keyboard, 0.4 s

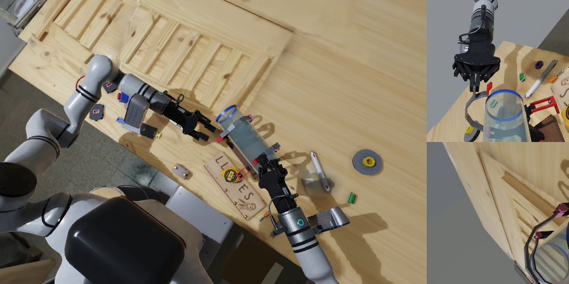R 69 564 67, -37 20 91, -46 81 -37, 4. L -82 615 156, 81 33 -48, -54 74 -40, 40. Camera 763, -10 97 20, 99 10 0

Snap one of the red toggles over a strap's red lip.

R> a16 f21 s12 i9 l12 x4 L> x1
